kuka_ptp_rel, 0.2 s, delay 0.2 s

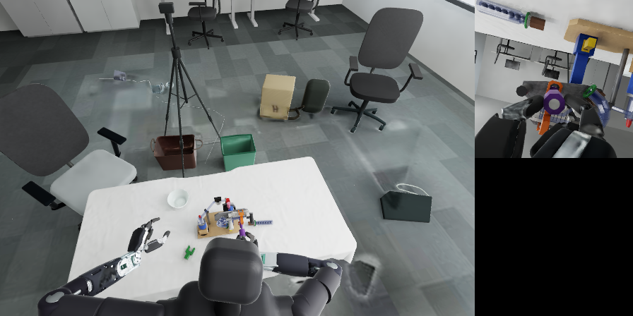R joints -48 -52 67 -122 124 -19 36, 327 -75 140, 97 6 -25, -12 97 -23, 26, tips 17 17 127, 21 73 147, 6 38 86, -11 34 83, -29 33 81. L joints -24 85 -52 -114 24 -6 50, 346 270 245, 72 -58 -39, 69 54 48, 55, tips -35 -3 127, -37 80 145, -11 34 84, 6 36 82, 22 39 80. Camera -67 -34 1186, 63 -3 -78, -5 -100 0

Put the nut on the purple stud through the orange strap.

R: PTP_REL {A1 -0.40, A2 0.43, A3 -0.17, A4 0.78, A5 -0.20, A6 -0.13, A7 -0.35}
R: GRIP(0.5)
L: GRIP(59.2)
